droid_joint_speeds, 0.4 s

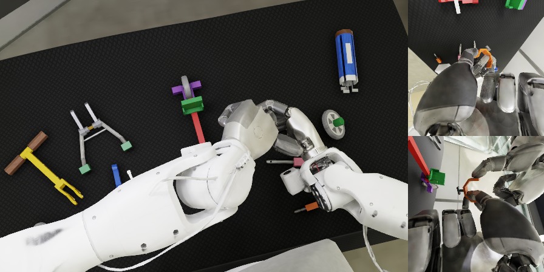R joints 30 -54 27 106 -38 -36 10, 451 -86 164, 40 92 1, -83 36 42, 1, tips -36 -92 189, -36 -100 190, -20 -77 100, 0 -78 94, 18 -84 82. L joints 77 -29 0 108 -130 28 -20, 430 -74 178, 40 -2 -91, 65 -70 30, 47, tips -48 69 196, -47 128 197, -22 77 101, -3 78 96, 16 84 85. Camera 239 62 940, 25 -6 -97, -24 -97 0

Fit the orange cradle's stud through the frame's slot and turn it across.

[0.00, 0.00, 0.00, 0.00, 0.00, 0.00, 0.00, 0.89, -0.006, 0.010, 0.007, -0.003, -0.009, 0.005, 0.000, 0.000, 0.000, 0.000, 0.000, 0.000, 0.000, 0.000, 0.000, 0.00, 0.00, 0.00, 0.00, 0.00, 0.00, 0.00, 1.00, 0.000, 0.000, 0.000, 0.000, 0.000, 0.000, 0.000, 0.000, 0.000, 0.000, 0.000, 0.000, 0.000, 0.000, 0.000]
